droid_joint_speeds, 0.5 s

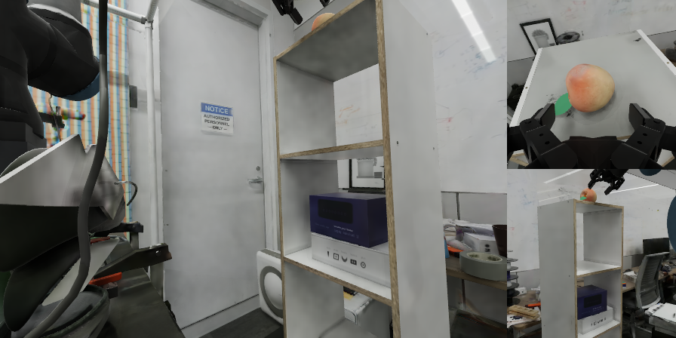R joints -217 -93 122 -171 -60 -12, 594 -122 356, 84 0 -54, -10 -98 -15, 85. Camera 146 -461 -56, 58 81 3, 81 -58 -4

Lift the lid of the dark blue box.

[-0.26, 0.11, 0.51, -0.49, 0.11, -0.27, 0.23]
